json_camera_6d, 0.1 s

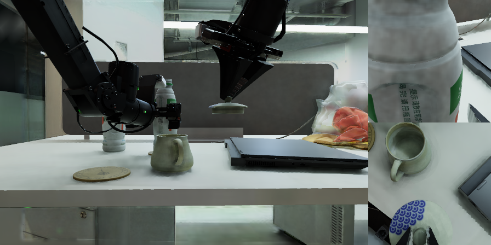R 74 -49 384, -30 85 43, 80 -2 60, 13. L -54 -7 634, 44 13 89, 89 1 -45, 87. Camera 108, 0 -100 -3
{"right": {"position": [0.074, -0.049, 0.384], "rotation": [-0.516, -0.526, 0.676, 0.803, -0.021, 0.596], "gripper": 0.013}, "left": {"position": [-0.054, -0.007, 0.634], "rotation": [0.069, -0.991, 0.111, 0.894, 0.012, -0.447], "gripper": 0.087}}

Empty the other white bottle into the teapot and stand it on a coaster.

{"right": {"position": [0.074, -0.049, 0.384], "rotation": [-0.516, -0.526, 0.676, 0.803, -0.021, 0.596], "gripper": 0.000}, "left": {"position": [-0.092, -0.012, 0.601], "rotation": [0.060, -0.994, 0.091, 0.895, 0.013, -0.445], "gripper": 0.088}}
